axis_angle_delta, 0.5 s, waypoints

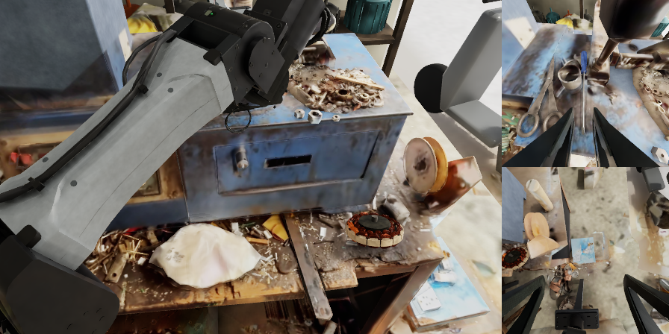R 270 -444 306, 48 -1 -88, -2 -100 0, 98. L 402 138 327, 80 10 -59, 13 -99 0, 26. Camera -61 175 634, 69 -10 -72, -14 -99 1

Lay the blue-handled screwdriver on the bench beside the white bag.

right position: 0.0 0.0 0.0; gripper: 9.8
left position: 2.3 0.1 -1.6; rotation: -0.23 -0.71 0.67 2.6; gripper: 2.6
